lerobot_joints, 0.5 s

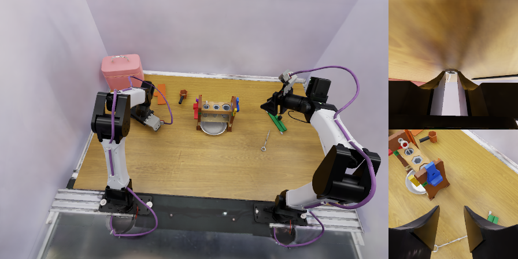R joints -9 85 65 -17 -52 -31, 396 -242 204, 61 70 -38, 75 -66 -1, 44. L joints -4 120 80 -42 -19 113, 430 364 12, 16 33 -93, -90 43 0, 21. Camera -171 36 843, 54 2 -84, 6 -100 2
{"right_j1.pos": -9.0, "right_j2.pos": 84.7, "right_j3.pos": 64.6, "right_j4.pos": -17.4, "right_j5.pos": -51.5, "right_j6.pos": -31.2, "right_grip.pos": 51, "left_j1.pos": -4.1, "left_j2.pos": 120.1, "left_j3.pos": 80.3, "left_j4.pos": -41.7, "left_j5.pos": -19.2, "left_j6.pos": 112.7, "left_grip.pos": 24}

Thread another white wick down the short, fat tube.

{"right_j1.pos": -9.0, "right_j2.pos": 84.7, "right_j3.pos": 64.6, "right_j4.pos": -17.4, "right_j5.pos": -51.5, "right_j6.pos": -31.2, "right_grip.pos": 52, "left_j1.pos": -6.4, "left_j2.pos": 118.0, "left_j3.pos": 91.1, "left_j4.pos": -49.2, "left_j5.pos": -10.3, "left_j6.pos": 103.6, "left_grip.pos": 0}
